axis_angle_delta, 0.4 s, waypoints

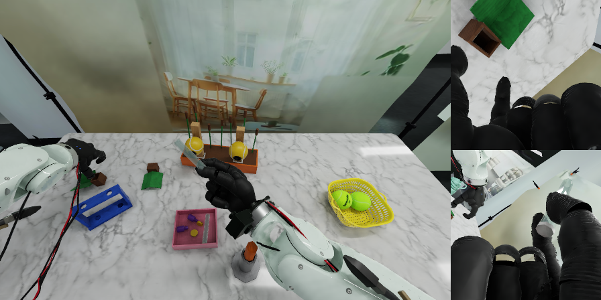R 407 43 308, 28 61 75, -70 -41 59, 10, tips 12 -131 195, 5 -152 185, -10 -130 105, 7 -131 92, 23 -123 99. L 559 455 88, -4 21 -98, 99 17 -1, 50, tips -38 113 208, -40 180 193, -21 130 100, -12 126 85, 11 123 92. Camera 170 -11 611, 68 0 -74, 0 -100 0

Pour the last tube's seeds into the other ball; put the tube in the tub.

right position: -0.3 0.9 -3.4; rotation: -0.53 -0.72 0.45 17.2; gripper: 0.0; thumb: 0.0 0.0 0.0; index: 0.0 0.0 0.0
left gripper: 5.3; thumb: 0.0 0.0 0.0; little: 0.0 0.0 0.0
